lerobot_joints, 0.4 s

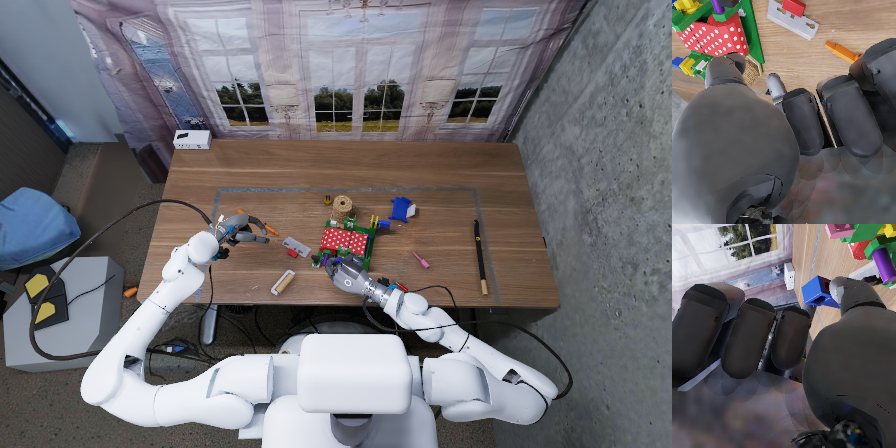R joints -68 -58 -31 -139 -110 3 -2, 397 18 171, 86 14 -49, -20 -78 -59, 18, tips -62 -147 231, -60 -172 231, -26 -135 139, -12 -144 129, 5 -151 122. L joints 86 73 -27 -129 -23 33 -24, 459 247 218, -15 -59 -79, 85 32 -41, 27, tips -69 150 218, -68 185 218, -32 147 125, -13 153 117, 9 153 118. Camera -107 31 1335, 48 0 -88, 1 -100 1
{"right_j1.pos": -67.7, "right_j2.pos": -58.1, "right_j3.pos": -31.0, "right_j4.pos": -138.5, "right_j5.pos": -110.1, "right_j6.pos": 2.6, "right_j7.pos": -1.9, "right_grip.pos": 19, "right_thumb_x.pos": -61.9, "right_thumb_y.pos": -146.9, "right_thumb_z.pos": 231.2, "right_index_x.pos": -59.7, "right_index_y.pos": -171.8, "right_index_z.pos": 231.2, "right_middle_x.pos": -26.0, "right_middle_y.pos": -134.9, "right_middle_z.pos": 138.8, "right_ring_x.pos": -11.7, "right_ring_y.pos": -143.5, "right_ring_z.pos": 128.8, "right_little_x.pos": 5.4, "right_little_y.pos": -150.9, "right_little_z.pos": 122.4, "left_j1.pos": 86.0, "left_j2.pos": 72.7, "left_j3.pos": -27.1, "left_j4.pos": -128.9, "left_j5.pos": -23.1, "left_j6.pos": 32.6, "left_j7.pos": -24.5, "left_grip.pos": 28, "left_thumb_x.pos": -68.5, "left_thumb_y.pos": 150.0, "left_thumb_z.pos": 218.0, "left_index_x.pos": -67.5, "left_index_y.pos": 184.6, "left_index_z.pos": 217.8, "left_middle_x.pos": -31.6, "left_middle_y.pos": 146.8, "left_middle_z.pos": 124.9, "left_ring_x.pos": -13.0, "left_ring_y.pos": 153.3, "left_ring_z.pos": 116.9, "left_little_x.pos": 8.7, "left_little_y.pos": 152.7, "left_little_z.pos": 118.4}

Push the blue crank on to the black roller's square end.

{"right_j1.pos": -71.5, "right_j2.pos": -46.1, "right_j3.pos": -40.5, "right_j4.pos": -115.4, "right_j5.pos": -128.5, "right_j6.pos": -14.0, "right_j7.pos": -16.0, "right_grip.pos": 0, "right_thumb_x.pos": -61.9, "right_thumb_y.pos": -146.9, "right_thumb_z.pos": 231.2, "right_index_x.pos": -59.6, "right_index_y.pos": -171.7, "right_index_z.pos": 231.2, "right_middle_x.pos": -26.0, "right_middle_y.pos": -134.9, "right_middle_z.pos": 138.8, "right_ring_x.pos": -11.8, "right_ring_y.pos": -143.6, "right_ring_z.pos": 128.7, "right_little_x.pos": 5.4, "right_little_y.pos": -150.9, "right_little_z.pos": 122.4, "left_j1.pos": 89.0, "left_j2.pos": 76.8, "left_j3.pos": -27.3, "left_j4.pos": -131.4, "left_j5.pos": -13.9, "left_j6.pos": 42.0, "left_j7.pos": -26.0, "left_grip.pos": 32, "left_thumb_x.pos": -68.5, "left_thumb_y.pos": 150.0, "left_thumb_z.pos": 218.0, "left_index_x.pos": -67.5, "left_index_y.pos": 184.6, "left_index_z.pos": 217.8, "left_middle_x.pos": -31.6, "left_middle_y.pos": 146.9, "left_middle_z.pos": 124.8, "left_ring_x.pos": -13.0, "left_ring_y.pos": 153.3, "left_ring_z.pos": 116.9, "left_little_x.pos": 8.7, "left_little_y.pos": 152.7, "left_little_z.pos": 118.4}
